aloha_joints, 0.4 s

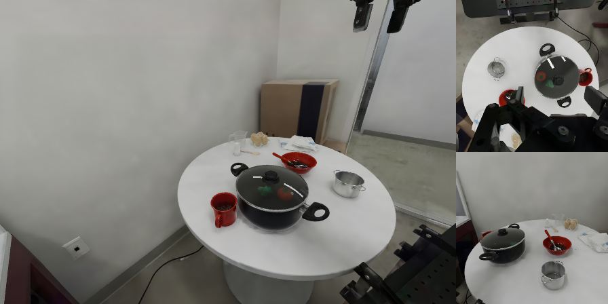R joints -2 -32 -1 -130 1 97 2, 380 -14 529, -2 4 -100, 8 100 4, 84. Camera 137 403 501, 82 -33 -47, -40 -91 -7
[-0.031, -0.556, -0.015, -2.268, 0.014, 1.700, 0.041, 1.00]

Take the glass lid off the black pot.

[-0.014, -0.463, 0.019, -2.345, 0.032, 1.869, 0.080, 1.00]
